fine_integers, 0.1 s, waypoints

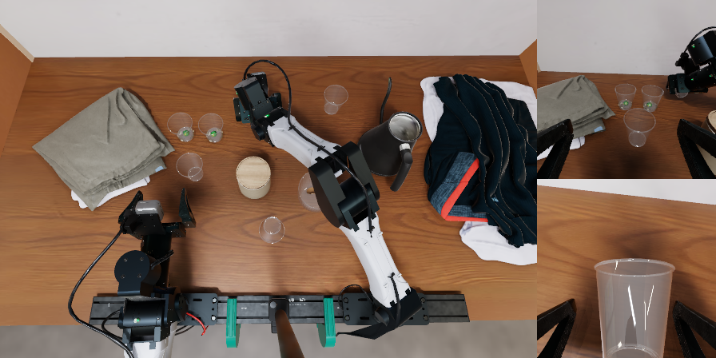R 571 63 32, 75 10 -66, 13 -99 0, 87. L 240 261 172, 99 5 -11, 6 -100 1, 95. Camera 60 32 786, 33 -1 -94, 0 -100 0
57116,6278,3216,-28035,-1853,-12741,8747,23969,26103,17168,-23118,-757,-20811,9508

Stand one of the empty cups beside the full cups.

57413,5693,2912,-28165,-1878,-12796,7670,23969,26102,17178,-23115,-757,-20815,9508
